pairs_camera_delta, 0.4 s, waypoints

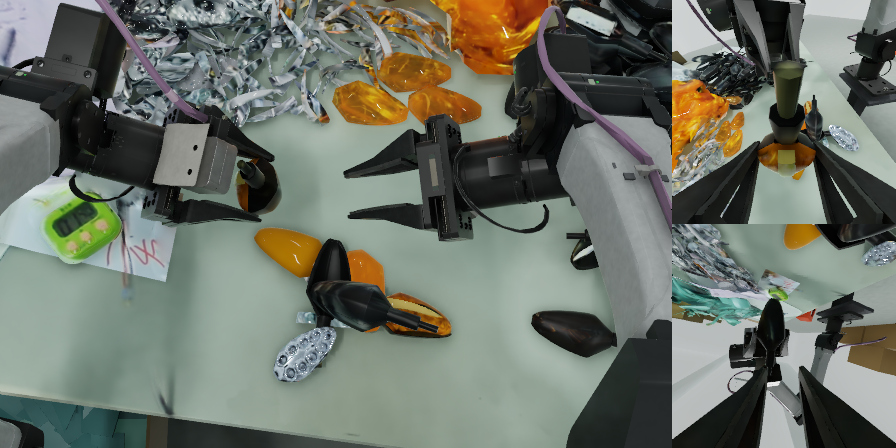R 22 -27 684, -93 13 35, 11 99 -9, 31. L -77 -36 722, 89 24 39, -20 97 -16, 53. Camera 839, 9 -35 -93

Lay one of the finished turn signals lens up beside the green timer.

R: position x=+12 y=+17 z=+12 rotation rx=+24.0 ry=+7.7 rz=-18.6 grip=+1 | L: position x=-112 y=+41 z=-16 rotation rx=+2.4 ry=-29.4 rz=+7.9 grip=-40
